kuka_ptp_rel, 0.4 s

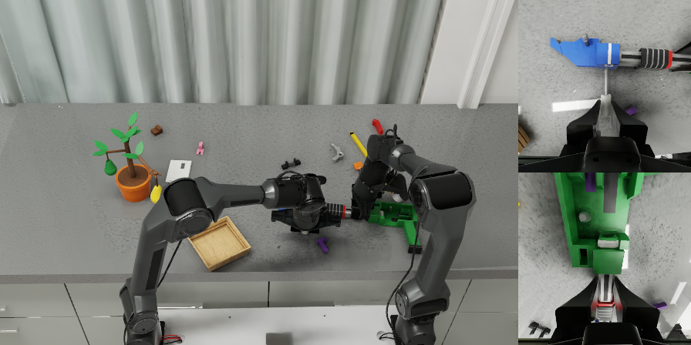R joints 10 91 -58 11 60 106, 272 -201 26, 3 17 -99, -99 14 0, 20. L joints -71 108 -85 21 61 -70, 210 -68 35, 34 -5 -94, -11 -99 1, 13. Camera -653 64 1065, 71 -2 -70, -2 -100 0

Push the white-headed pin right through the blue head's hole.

R: PTP_REL {A1 0.00, A2 0.06, A3 -0.06, A4 0.00, A5 0.06, A6 0.07}
R: GRIP(0.0)
L: GRIP(0.0)
